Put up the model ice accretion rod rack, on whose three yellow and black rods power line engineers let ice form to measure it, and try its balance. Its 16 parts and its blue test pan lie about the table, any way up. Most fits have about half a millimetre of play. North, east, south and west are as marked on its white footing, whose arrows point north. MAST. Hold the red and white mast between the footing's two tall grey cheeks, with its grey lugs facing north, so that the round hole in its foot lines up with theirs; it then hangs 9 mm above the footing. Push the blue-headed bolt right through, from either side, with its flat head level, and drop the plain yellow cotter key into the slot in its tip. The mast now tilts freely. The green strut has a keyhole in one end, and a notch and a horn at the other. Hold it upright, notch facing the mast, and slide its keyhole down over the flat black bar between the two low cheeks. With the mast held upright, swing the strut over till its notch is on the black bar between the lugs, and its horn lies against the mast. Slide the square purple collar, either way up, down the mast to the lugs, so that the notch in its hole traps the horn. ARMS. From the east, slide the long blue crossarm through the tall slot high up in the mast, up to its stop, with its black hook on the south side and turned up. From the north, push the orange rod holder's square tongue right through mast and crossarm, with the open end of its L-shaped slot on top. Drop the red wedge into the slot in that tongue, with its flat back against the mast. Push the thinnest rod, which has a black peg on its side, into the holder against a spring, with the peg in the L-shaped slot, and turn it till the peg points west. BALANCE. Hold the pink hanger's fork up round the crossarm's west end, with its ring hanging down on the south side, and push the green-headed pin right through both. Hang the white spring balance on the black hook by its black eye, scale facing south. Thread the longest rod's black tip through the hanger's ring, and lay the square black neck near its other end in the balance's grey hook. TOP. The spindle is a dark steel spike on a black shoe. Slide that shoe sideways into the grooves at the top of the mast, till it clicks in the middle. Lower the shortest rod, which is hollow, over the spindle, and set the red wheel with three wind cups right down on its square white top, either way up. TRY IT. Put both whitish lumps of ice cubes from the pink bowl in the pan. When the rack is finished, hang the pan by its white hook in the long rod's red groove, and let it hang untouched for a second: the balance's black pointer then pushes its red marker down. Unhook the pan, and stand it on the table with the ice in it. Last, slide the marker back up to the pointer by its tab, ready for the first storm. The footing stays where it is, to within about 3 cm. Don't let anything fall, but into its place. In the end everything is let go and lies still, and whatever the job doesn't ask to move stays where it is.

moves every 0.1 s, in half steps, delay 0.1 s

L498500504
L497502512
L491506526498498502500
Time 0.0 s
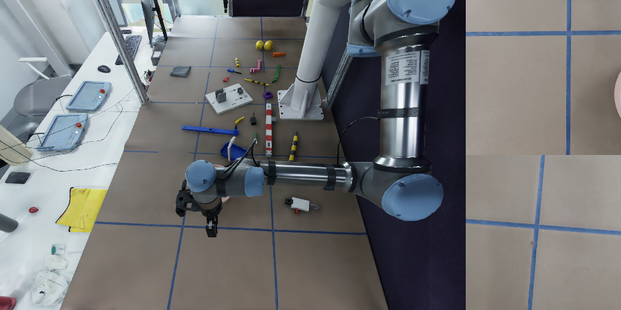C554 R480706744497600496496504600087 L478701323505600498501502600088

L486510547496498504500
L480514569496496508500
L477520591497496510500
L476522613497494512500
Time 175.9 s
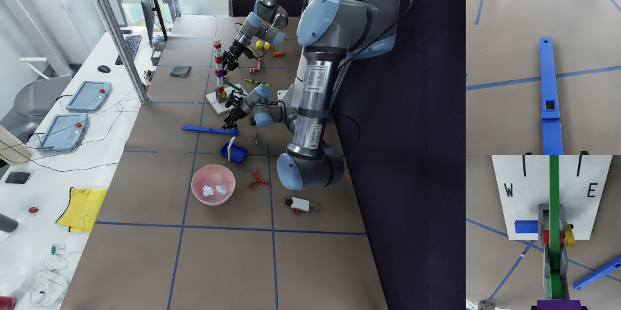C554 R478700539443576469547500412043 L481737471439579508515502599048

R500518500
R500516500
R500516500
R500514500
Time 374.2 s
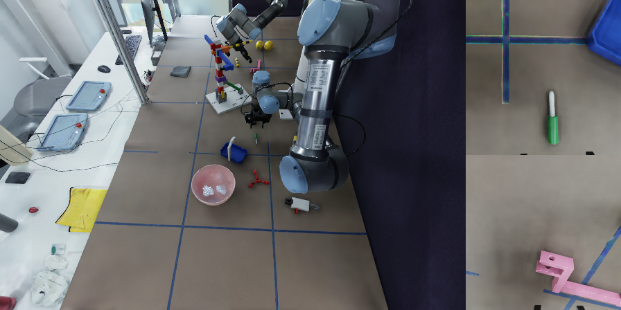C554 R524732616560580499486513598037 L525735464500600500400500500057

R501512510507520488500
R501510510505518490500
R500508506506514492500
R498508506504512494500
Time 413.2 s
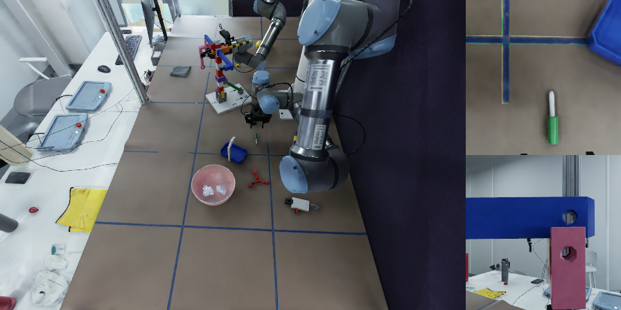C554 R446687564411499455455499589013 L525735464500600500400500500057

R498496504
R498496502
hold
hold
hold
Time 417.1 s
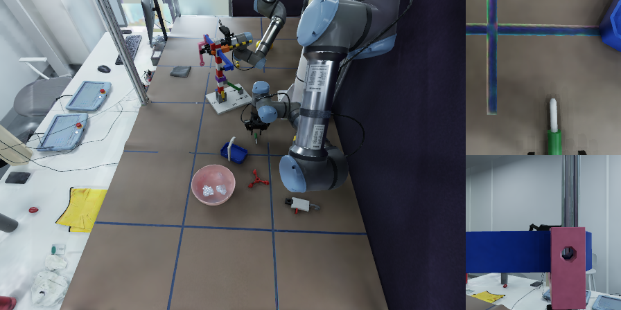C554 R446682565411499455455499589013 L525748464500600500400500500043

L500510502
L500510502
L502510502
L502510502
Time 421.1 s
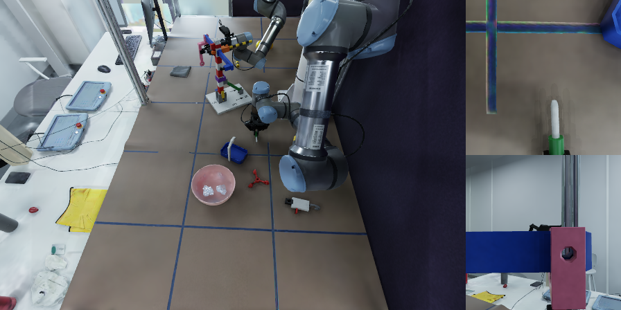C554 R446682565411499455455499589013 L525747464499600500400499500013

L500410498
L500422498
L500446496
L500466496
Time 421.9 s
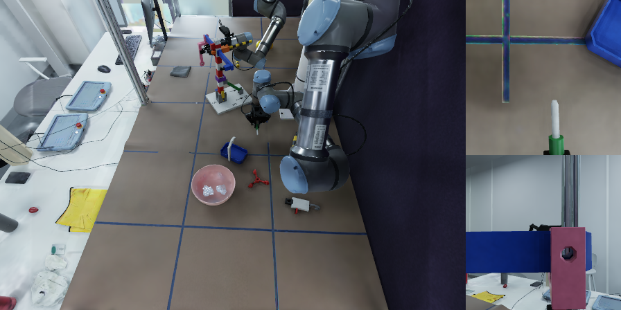C554 R446682565411499455455499589013 L525734464499600500400499500013

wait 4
L492496500498498500490
L472480503496492502490
L442452505494482506490
L408418507493470510490
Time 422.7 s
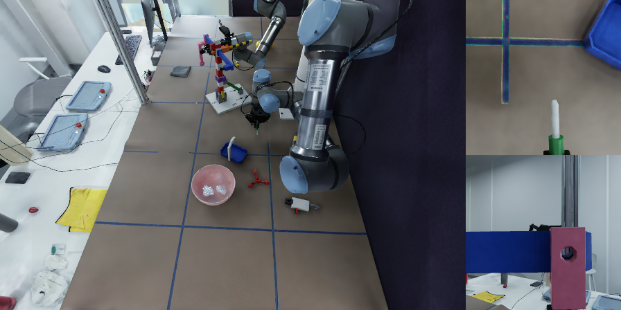C554 R446682565411499455455499589013 L524733464499600499400499499013

L376382507493458514490
L352346500491448517490
L337314489489440519490
L335286477489434521490
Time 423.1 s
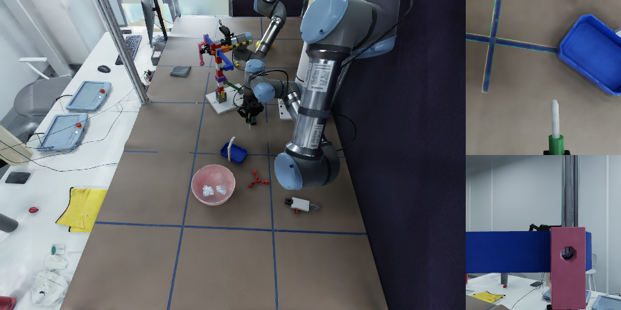C554 R446682565411499455455499589013 L511720464495600495402494483013

L375328477493448516490
L384314466493446518490
L396306457495444518490
L403292447495440518490
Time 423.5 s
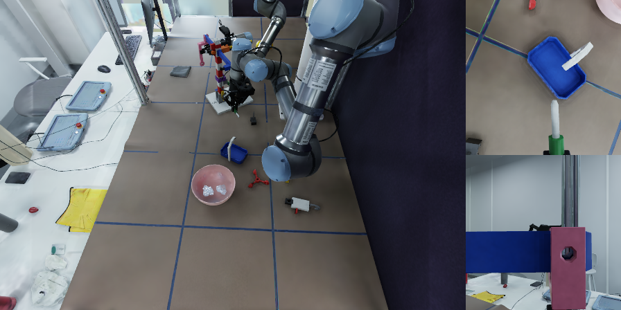C554 R446682565411499455455499589013 L494698461489599489409485461013

L415288440495440520490
L433302439497444518490
L451330444497452516490
L468372456499464512490
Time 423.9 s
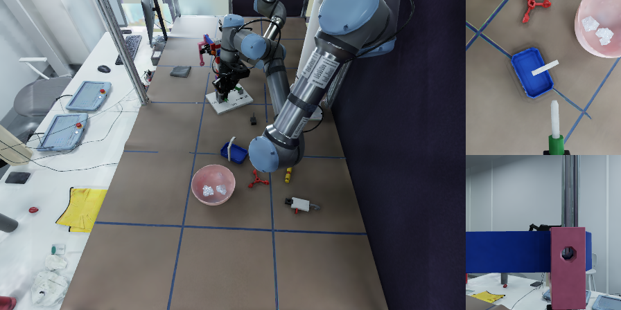C554 R446682565411499455455499589013 L483674455485597484423478441013

L482416471498476508490
L491450484500486504490
L496474492500492502490
L498488498
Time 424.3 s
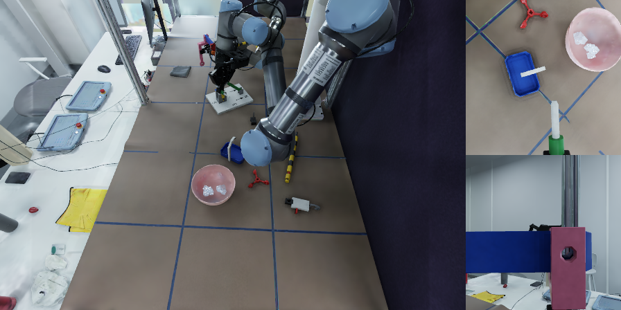C554 R446682565411499455455499589013 L480662450483597481431474432013

L498494500
hold
hold
hold
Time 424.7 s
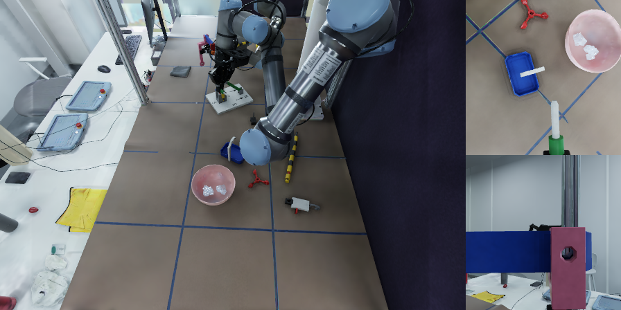C554 R446682565411499455455499589013 L480660450483597481432474431013

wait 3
L496502506
L485506523502494500490
L467514550506486502490
L446522585510476501490
L426530622514464501490
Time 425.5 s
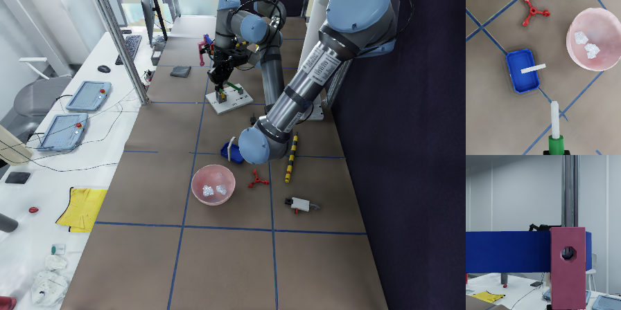C554 R446682565411499455455499589013 L478661452483597481434475429013

L408536657516454501490
L394538690518444501490
L385538716520438501490
L382536739522430501490
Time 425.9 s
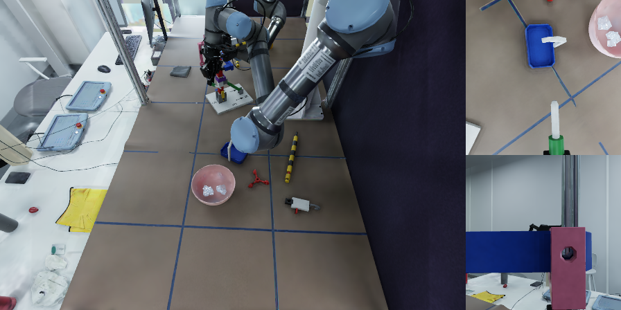C554 R446682565411499455455499589013 L467665469486598485448479417013

L412528689516446501490
L416524699518442499490
L421520708518438497490
L420516729520430497490
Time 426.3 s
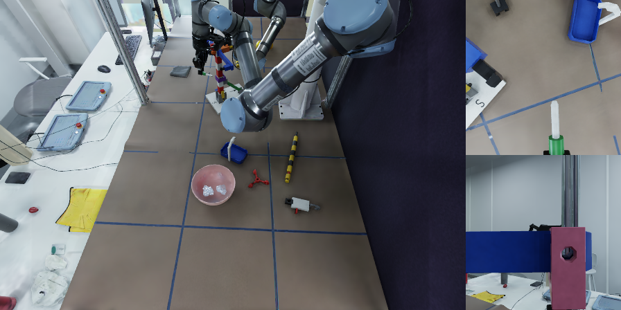C554 R446682565411499455455499589013 L454668494489599489472486405013

L423510744520424495490
L431504748518422493490
L443496741518424493490
L456492727516426491490
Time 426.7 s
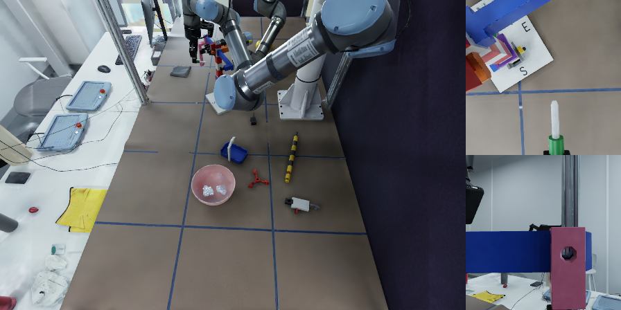C554 R446682565411499455455499589013 L445670522493600494501494400013

L469486706514432491490
L479484681512438491490
L490484653510448493490
L496484622508458494490
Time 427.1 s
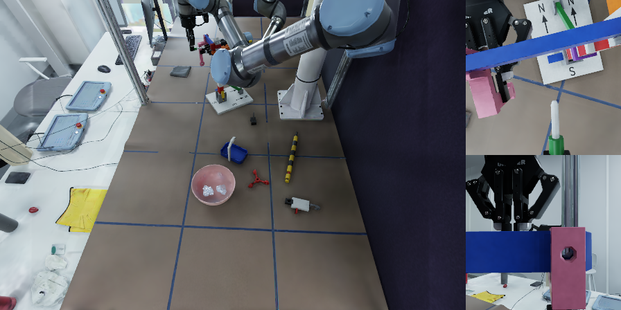C554 R446682565411499455455499589013 L439668547497600498530499405013

L501488588506470496490
L503492558504480496490
L504496534502490498490
L505498520
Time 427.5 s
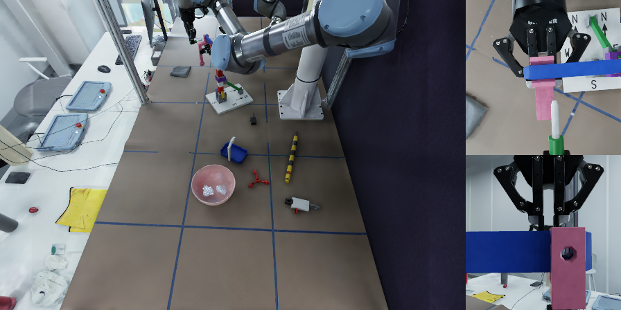C554 R446682565411499455455499589013 L439667558499600501544501410013

L505500512
L504500508
L504502506
L504502504
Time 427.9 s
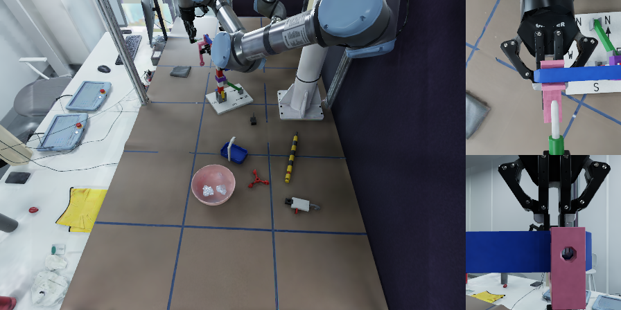C554 R446682565411499455455499589013 L439667560500600501545501411013

L502502502
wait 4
L502500500
L504500502
L504500502
L506500502
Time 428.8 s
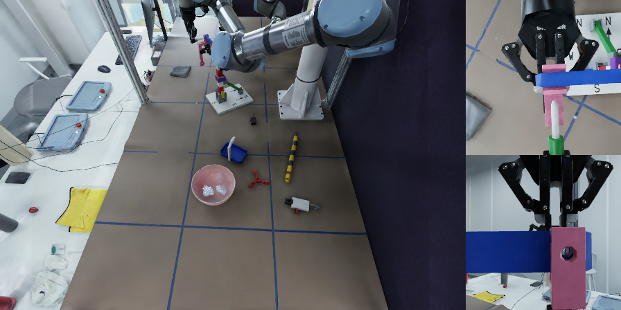C554 R446682565411499455455499589013 L439667561500600501545501411013

L506500502
L506500502
L506500502
L506500502
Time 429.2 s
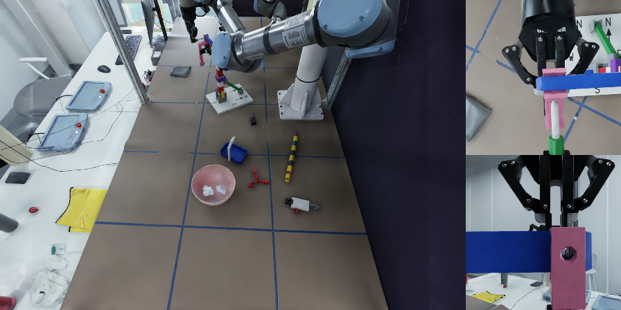C554 R446682565411499455455499589013 L440667561500600501545501411013

L506500502
L506500502
L506502502
L506502502
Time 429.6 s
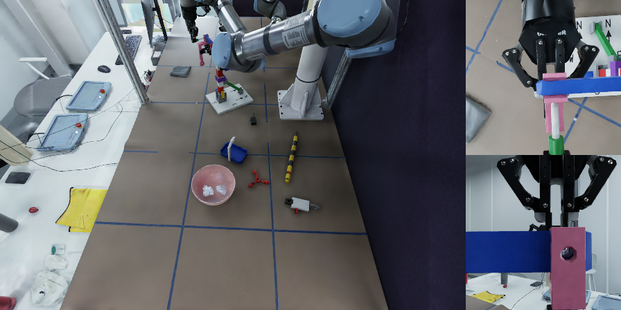C554 R446682565411499455455499589013 L441666561500600501545501411013

L506502502
L506502502
L506502502
L508502502
